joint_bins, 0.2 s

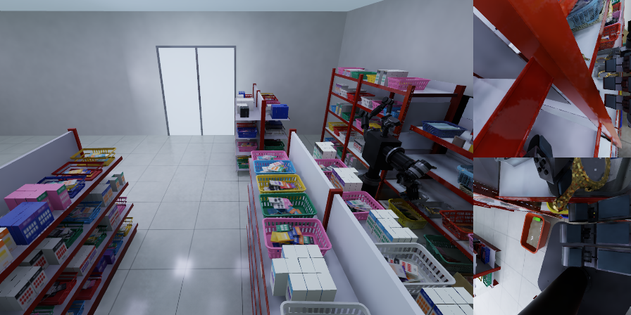R joints 132 -114 -116 -40 153 -110 -60, 308 0 80, -19 85 -50, 49 52 70, 11, tips -111 -70 127, -97 -96 122, -64 -102 118, -42 -121 111. L joints 85 -34 41 82 11 124 108, 289 513 598, 94 1 -34, -9 -95 -30, 114, tips -112 41 144, -161 175 130, -136 196 130, -109 215 121. Camera -1216 -2143 1437, -9 90 -43, 100 10 0

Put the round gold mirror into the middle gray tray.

128 128 128 128 128 128 128 62 128 129 129 124 122 135 118 114 136 119 114 136 128 128 128 128 128 128 128 255 128 128 128 128 128 128 128 128 128 128 128 128
